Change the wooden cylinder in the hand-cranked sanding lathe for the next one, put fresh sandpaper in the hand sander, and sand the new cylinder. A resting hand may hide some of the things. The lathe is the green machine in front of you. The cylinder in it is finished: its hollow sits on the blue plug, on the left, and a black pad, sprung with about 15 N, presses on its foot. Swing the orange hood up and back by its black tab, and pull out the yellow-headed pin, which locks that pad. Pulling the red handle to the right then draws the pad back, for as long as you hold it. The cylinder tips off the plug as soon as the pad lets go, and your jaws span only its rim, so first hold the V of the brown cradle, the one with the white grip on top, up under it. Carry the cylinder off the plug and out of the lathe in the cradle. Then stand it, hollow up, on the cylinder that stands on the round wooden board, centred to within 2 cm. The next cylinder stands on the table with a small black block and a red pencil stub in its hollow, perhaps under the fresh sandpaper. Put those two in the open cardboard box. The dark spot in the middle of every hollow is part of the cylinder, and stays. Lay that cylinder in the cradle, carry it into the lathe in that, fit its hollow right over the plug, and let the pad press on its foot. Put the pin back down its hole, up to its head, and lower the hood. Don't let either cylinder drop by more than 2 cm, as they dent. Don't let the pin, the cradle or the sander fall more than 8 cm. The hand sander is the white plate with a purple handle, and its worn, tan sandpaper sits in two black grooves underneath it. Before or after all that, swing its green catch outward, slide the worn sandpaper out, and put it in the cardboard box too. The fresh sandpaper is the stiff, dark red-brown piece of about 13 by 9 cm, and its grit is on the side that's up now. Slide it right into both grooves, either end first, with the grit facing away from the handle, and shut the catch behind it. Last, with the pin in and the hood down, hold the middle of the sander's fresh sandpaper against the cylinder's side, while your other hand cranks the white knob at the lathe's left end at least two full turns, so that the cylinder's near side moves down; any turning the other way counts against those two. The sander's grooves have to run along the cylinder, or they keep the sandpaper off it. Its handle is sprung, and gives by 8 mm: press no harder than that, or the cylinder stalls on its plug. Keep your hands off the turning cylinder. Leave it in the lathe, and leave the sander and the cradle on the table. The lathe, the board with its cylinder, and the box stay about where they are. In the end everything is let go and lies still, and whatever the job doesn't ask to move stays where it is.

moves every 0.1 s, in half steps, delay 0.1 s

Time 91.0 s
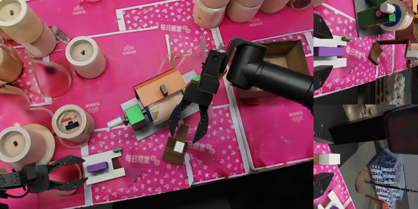C576 R519699270474550418405500531061e604642278 L438729248580557519524499403054e396653168

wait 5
R499504498
R497508495
R496514489
R497518487
R497516485e495494505
R495514485e492492506
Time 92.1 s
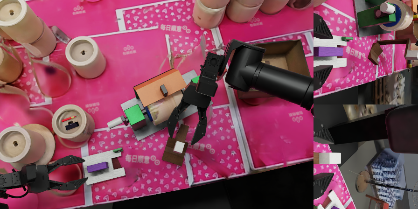C576 R518702268473550418405500531061e604643278 L438729248580557519524499403054e396653168

R498512489
R499506494
R497506493
R496508489
R497510487
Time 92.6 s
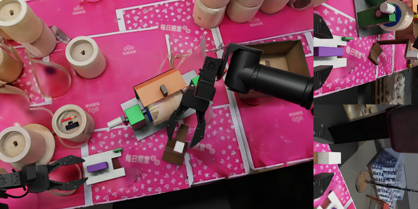C576 R517704266473550418405500531061e603642278 L438729248580557519524499403054e396653168

R498508489e495492505
R498508491e492490506
R499508494
R499506494
R499506494
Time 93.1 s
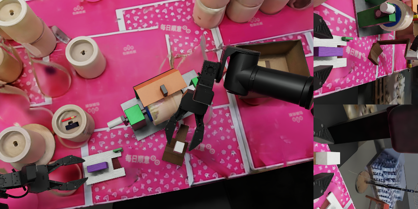C576 R517706264473550418405500531061e602641279 L438729248580557519524499403054e396653168

R498506491
R498508491
R498506489
R498506491
R498508491e493494504
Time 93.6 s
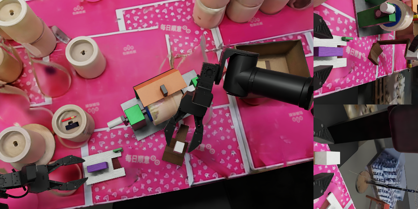C576 R517707263473550418405500531061e602642279 L438729248580557519524499403054e396653168

R498508491e493494504
R501504496500498500460
R500500498500500500460
R500500500500500500460
R500500500500500500467
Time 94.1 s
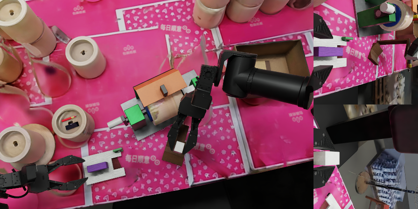C576 R516708262474550418405500530029e601641279 L438729248580557519524499403054e396653168

R500500500500500500475
R500500500500500500475
R500500500500500500475
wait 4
R500490500
R500482500
R500468502500508500490
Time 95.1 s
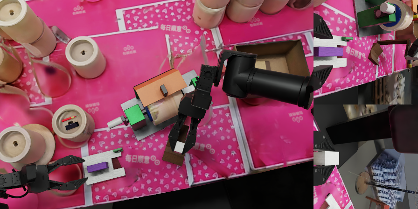C576 R516707262474550417405501530026e603640279 L438729248580557519524499403054e396653168

R501460504500514500490
R503466505500522502490
R501476504501528502490
R505488505500534500490
R505492505500536500490
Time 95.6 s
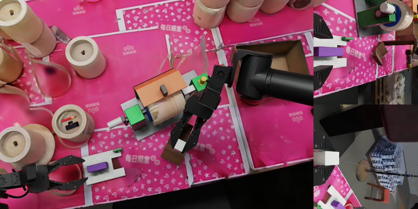C576 R516701263459550424412500547026e613635276 L438729248580557519524499403054e396653168

R505496503500538500490
R505494503500538500490
R506494501500536500490
R506494501500536500490
R506494501500536500490
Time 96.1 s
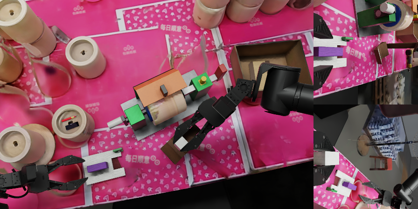C576 R516700265436550442433500575026e628631265 L438729248580557519524499403054e396653168

R506496501498536500490
R504496501498538501490
R504496499498538501490
R505496497498536500490
R504494499500536500490
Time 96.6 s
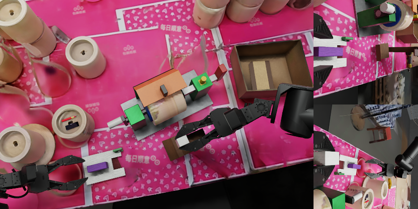C576 R516699267420550468463500593026e639627253 L438729248580557519524499403054e396653168

R504494499500536502490
R504496499498534501490
R503496497498524500490
R501496494498514500490
R499496496498506501490
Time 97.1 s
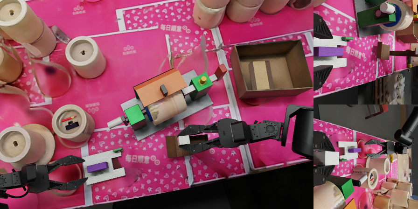C576 R517698268414550492490500600026e644625244 L438729248580557519524499403054e396653168

hold
hold
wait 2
Re500500498
R496502499500502500490e500502500
R492504498502506500490e500504502
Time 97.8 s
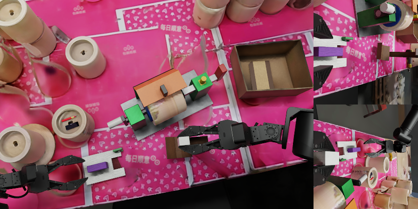C576 R517699268414550492492501600026e645625243 L438729248580557519524499403054e396653168

R485506492502506500490e497506503
R481506485500506500490e496510507
R478506487500508500490e494514507
R475506484500510502490e494518507
R473506483500510502490e495524505
